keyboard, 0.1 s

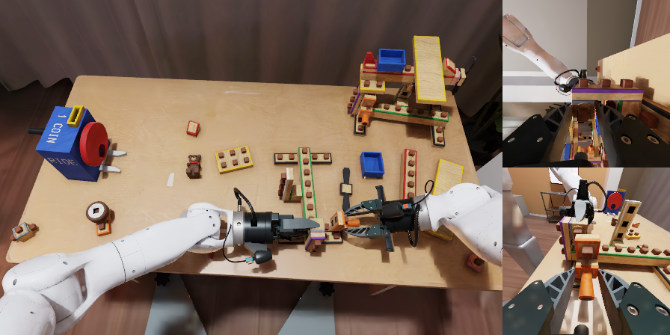R 222 766 258, -87 49 3, -1 -8 100, 30. L 140 733 240, 100 -1 1, 1 100 0, 31. Camera 829, 0 88 47, 100 0 0

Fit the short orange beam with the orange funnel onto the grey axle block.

R> a1 s5 x30 L> x31
